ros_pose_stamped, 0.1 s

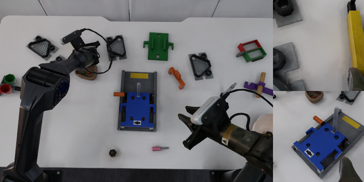R 180 -143 250, 56 58 -59, 68 -73 -5, 26. L 540 248 18, 55 40 -73, 60 -80 2, 12. Camera -1 1 858, 38 0 -92, -1 -100 0
right_pose: {position: {x: 0.1797, y: -0.1432, z: 0.2504}, orientation: {x: -0.834, y: -0.317, z: -0.411, w: 0.189}}
right_gripper: {position: 0.0259}
left_pose: {position: {x: 0.5397, y: 0.2478, z: 0.0177}, orientation: {x: -0.883, y: -0.295, z: -0.348, w: 0.108}}
left_gripper: {position: 0.0117}

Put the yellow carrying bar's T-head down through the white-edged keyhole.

right_pose: {position: {x: 0.1797, y: -0.1432, z: 0.2505}, orientation: {x: -0.834, y: -0.317, z: -0.411, w: 0.189}}
left_pose: {position: {x: 0.5388, y: 0.2479, z: 0.0203}, orientation: {x: -0.883, y: -0.294, z: -0.349, w: 0.111}}
left_gripper: {position: 0.0000}
